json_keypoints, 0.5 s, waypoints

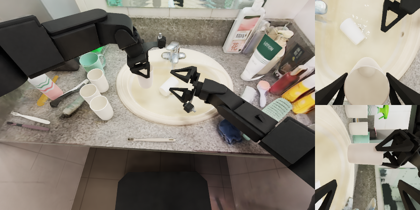R 567 -33 102, 39 92 -3, 3 2 100, 99. L 603 69 131, 1 -32 -95, -99 -10 2, 61. Base. Camera 217 27 528, 50 0 -87, -1 -100 -1
{"right": {"points": [519.7, -143.6, 105.0, 565.0, -34.3, 42.3, 568.2, -32.1, 160.9]}, "left": {"points": [602.1, 107.6, 244.4, 562.9, 64.5, 131.9, 643.9, 72.7, 130.0]}, "base": [0.0, 0.0, 0.000]}

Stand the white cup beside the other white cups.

{"right": {"points": [518.1, -145.1, 103.8, 563.5, -35.7, 40.8, 567.1, -33.9, 160.7]}, "left": {"points": [574.7, 158.2, 241.1, 549.1, 108.0, 128.6, 620.9, 132.4, 126.9]}}
